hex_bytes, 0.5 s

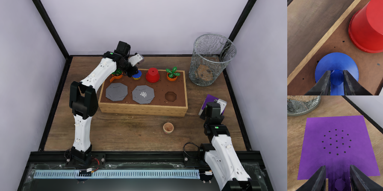R 376 832 412, 41 61 68, 85 0 -52, 28. L -49 775 649, 46 82 34, 59 1 -81, 15. Camera 938, 0 85 53, 100 0 0

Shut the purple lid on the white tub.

9B98175F887679378EB1F8068007F7800800800FFF
